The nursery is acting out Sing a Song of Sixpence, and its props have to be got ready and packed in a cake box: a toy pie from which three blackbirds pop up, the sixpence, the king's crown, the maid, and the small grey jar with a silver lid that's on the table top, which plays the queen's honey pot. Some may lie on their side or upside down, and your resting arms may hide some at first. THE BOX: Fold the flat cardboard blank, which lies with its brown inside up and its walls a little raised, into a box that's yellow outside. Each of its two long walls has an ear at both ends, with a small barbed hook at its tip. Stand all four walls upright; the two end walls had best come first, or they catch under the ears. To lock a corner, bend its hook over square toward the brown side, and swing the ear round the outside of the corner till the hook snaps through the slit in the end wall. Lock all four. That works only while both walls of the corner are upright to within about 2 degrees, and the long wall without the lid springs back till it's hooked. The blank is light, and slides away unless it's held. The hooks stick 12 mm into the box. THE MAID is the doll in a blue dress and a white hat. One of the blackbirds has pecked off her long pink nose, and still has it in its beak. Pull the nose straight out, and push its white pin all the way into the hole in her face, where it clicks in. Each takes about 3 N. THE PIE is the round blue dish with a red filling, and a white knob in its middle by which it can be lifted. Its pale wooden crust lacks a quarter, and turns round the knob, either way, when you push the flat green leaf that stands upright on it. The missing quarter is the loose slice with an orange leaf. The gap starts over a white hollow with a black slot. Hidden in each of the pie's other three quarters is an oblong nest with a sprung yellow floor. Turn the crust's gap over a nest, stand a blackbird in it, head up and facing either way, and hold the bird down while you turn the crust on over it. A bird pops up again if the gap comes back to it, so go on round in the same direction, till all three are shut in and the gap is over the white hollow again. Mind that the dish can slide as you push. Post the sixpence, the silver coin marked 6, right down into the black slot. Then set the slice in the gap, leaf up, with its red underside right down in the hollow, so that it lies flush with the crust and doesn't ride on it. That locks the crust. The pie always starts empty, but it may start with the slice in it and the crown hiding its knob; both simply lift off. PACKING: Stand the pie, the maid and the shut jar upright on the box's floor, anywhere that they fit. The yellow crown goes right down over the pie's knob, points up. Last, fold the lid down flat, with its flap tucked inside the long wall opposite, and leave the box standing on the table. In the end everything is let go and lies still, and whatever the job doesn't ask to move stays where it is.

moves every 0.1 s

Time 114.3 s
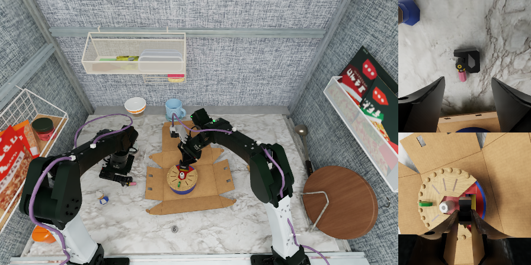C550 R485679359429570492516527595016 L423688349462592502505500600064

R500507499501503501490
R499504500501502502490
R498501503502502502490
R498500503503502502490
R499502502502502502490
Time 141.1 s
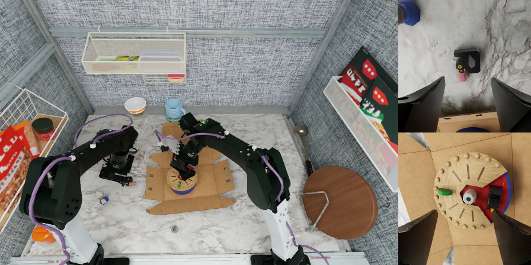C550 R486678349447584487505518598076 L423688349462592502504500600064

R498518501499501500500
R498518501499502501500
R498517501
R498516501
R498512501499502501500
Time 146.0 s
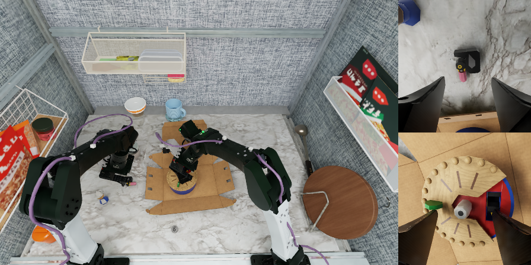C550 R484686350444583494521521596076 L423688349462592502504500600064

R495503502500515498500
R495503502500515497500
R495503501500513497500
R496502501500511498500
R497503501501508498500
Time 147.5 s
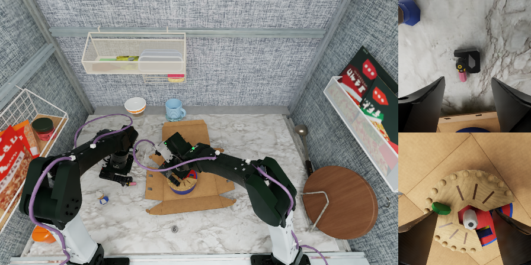C550 R480685350460586532557496582076 L423688349462592502504500600064

R507492511503533498500
R507492512502533498500
R506492514502533498500
R506492515503530499500
R507492514503528499500
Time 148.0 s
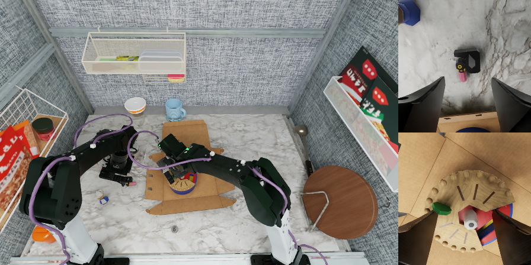C550 R481686351473586542580496559076 L423688349462592502504500600064

R508492511503520498500
R507492510504514498500
R507492509504509498500
R506492509504506497500
R506492509504505497500
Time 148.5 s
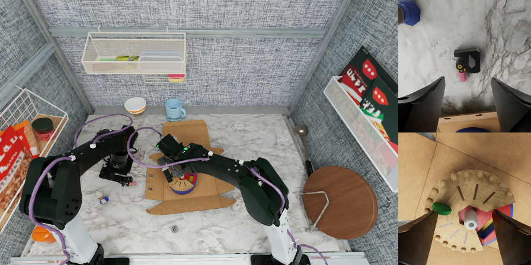C550 R481686352478587545587497550076 L423688349462592502504500600064

R506492509504504497500
R506492509504504497500
R506492509504504497500
R506492509504504497500
R506492509504504497500
R506492509504504497500
R506492509504504497500
R506492508504503497500
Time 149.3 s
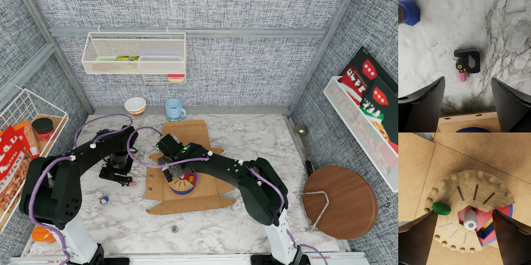C550 R481686352479587545587496549076 L423688349462592502504500600064

R505492508504503498500
R505492508504503498500
R505492508504503498500
R505492508504503498500
R505492508504502498500
R505492508504502498500
R505492507504502498500
R504493507503502498500
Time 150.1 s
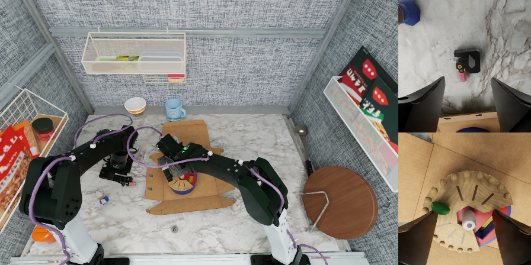C550 R481685352480586546588495548076 L423688349462592502504500600064

R504493506503502498500
R503493506503502499500
R503493506503501499500
R503493505503501499500
R503493505503501499500
R503493505503501499500
R503493506503501499500
R503493506503501499500
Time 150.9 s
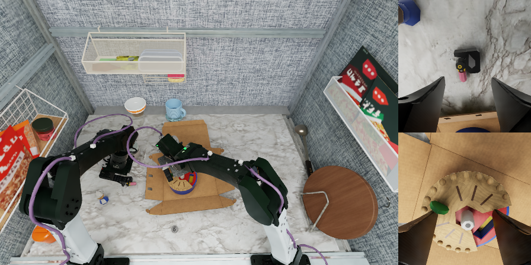C550 R482685353481586547588494547076 L423688349462592502504500600064

R502493505
R502493505
R502493504
R502494504
R502493504
R503492505
R503492505
R503492505
R502492504
R502492504
R502493503
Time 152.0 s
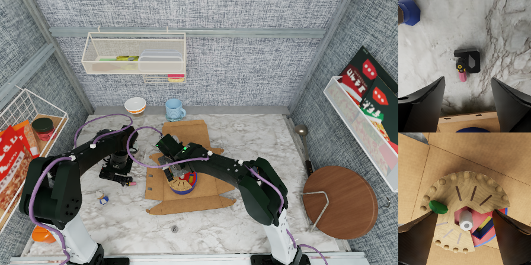C550 R482685353481586547588493547076 L423688349462592502504500600064

R501493503
R501493503
R501493503
R502493503
R501493503
R501493503
R501493502
R501493502
R500493502
R501493502
R501493502
R501493502
R501493502
R501493502
R500493502
R500493502
R499493501
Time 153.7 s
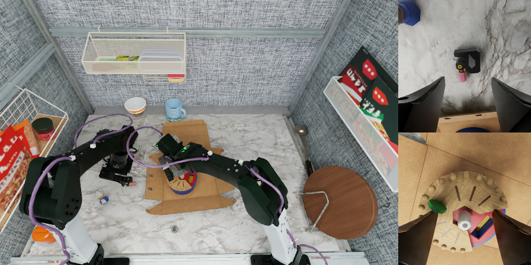C550 R483685353482586548588492546076 L423688349462592502504500600064

R499494501
R498494501
R499494501
R498494501
R498494501
R498494501
R498494501
R498494501
R498495501 L499508499500498500500
R498495501 L499516499500496500500
R498495501 L498516499500496500500
R498495501 L498520499499495500500
R498495500 L498521501499495500500
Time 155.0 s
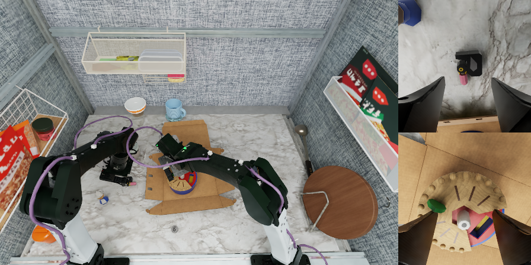C550 R483685354483586548588492547076 L423690348462592501502500600064

R498495500 L498523500499495500500
R498495500 L498520498499495500500
R498495501 L498517499499496500500
R498495501 L498516500499497500500
R498495501 L499516499
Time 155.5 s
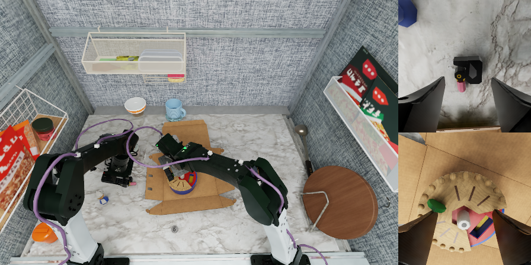C550 R483685354483586548588491547076 L422695349462592500498499600064

R498496500 L499517498
R498496500 L499517497
R498496500 L499515498
R498496500 L499512498
R498496500 L499510498
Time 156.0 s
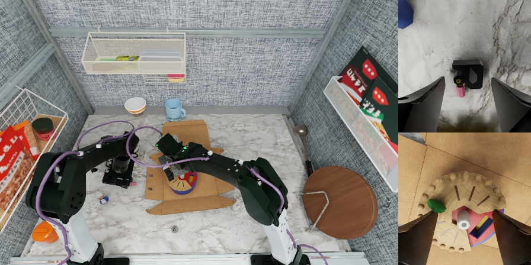C550 R483684354483586548588491547076 L422697349462592500498499600064

R498496500 L499509497
R498498500 L499509497
L499509496
R498501500 L499509496
R498502500 L499509496
R498502500 L499509496
R499502500 L499508496
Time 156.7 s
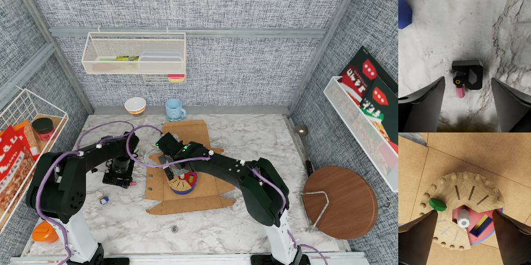C550 R483683354482585549588492547076 L422698349462592500498499600064

R499502500 L499507497
R499502500 L499506498
R498502500 L499506498
R498502500 L500506498
R498502499 L500506498
R499502500 L500506498
R499502500 L500505498
R499502500 L500505498
R499502500 L500505498
R499502500 L500504498
